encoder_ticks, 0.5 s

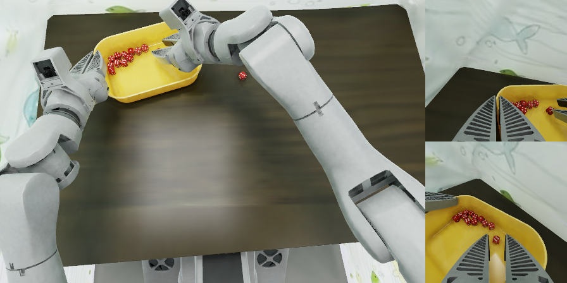R joints -37 -5 -37 -86 3 -62 28, 632 138 39, 44 55 -71, 79 -61 1, 33. L joints 81 4 -9 -126 -22 57 11, 600 292 53, 85 4 -52, 14 -98 15, 5. Camera 228 38 640, 26 -3 -97, -2 -100 3
1633,1994,1627,1073,2086,1339,2366,33,2970,2094,1942,615,1792,2691,2170,5

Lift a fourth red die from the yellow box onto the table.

1633,1994,1631,1073,2088,1338,2365,34,2970,2094,1942,615,1792,2691,2170,1
